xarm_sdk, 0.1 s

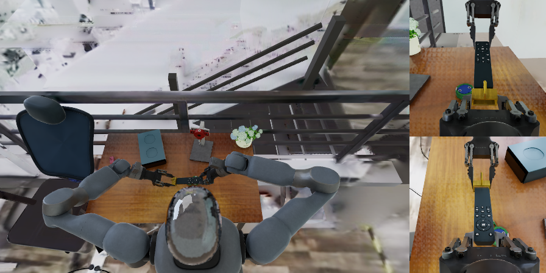R 365 4 137, 5 57 -82, 100 -9 0, 37. L 376 152 94, -9 -89 -44, -100 10 0, 44. Camera -94 -32 1268, 55 1 -84, -1 -100 -1
right.set_servo_cartesian([364.9, 4.4, 137.2, 179.9, -35.0, 84.8])
right.set_gripper_position(303)
left.set_servo_cartesian([376.1, 152.2, 94.1, 180.0, -63.8, -95.5])
left.set_gripper_position(365)

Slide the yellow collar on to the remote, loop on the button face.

right.set_servo_cartesian([365.0, 4.5, 137.5, 179.8, -35.0, 84.8])
right.set_gripper_position(0)
left.set_servo_cartesian([376.8, 150.0, 95.4, 180.1, -63.9, -95.5])
left.set_gripper_position(0)
